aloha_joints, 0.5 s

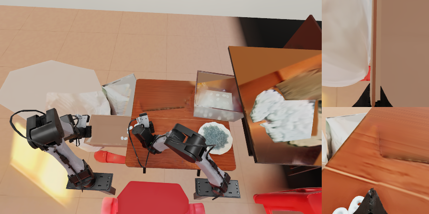R joints 61 131 64 34 40 21, 341 86 11, 87 25 -42, 29 -96 4, 0. L joints 30 109 31 11 19 23, 294 409 -66, 48 -12 -87, 1 -99 14, 3. Camera -119 -21 953, 51 1 -86, 5 -100 2
[0.520, 1.905, 0.539, 0.194, 0.339, 0.402, 0.03, 1.071, 2.287, 1.113, 0.585, 0.694, 0.369, 0.00]

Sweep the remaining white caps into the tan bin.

[0.520, 1.905, 0.539, 0.194, 0.339, 0.402, 0.00, 1.154, 2.466, 1.472, 0.410, 0.765, 0.433, 0.00]
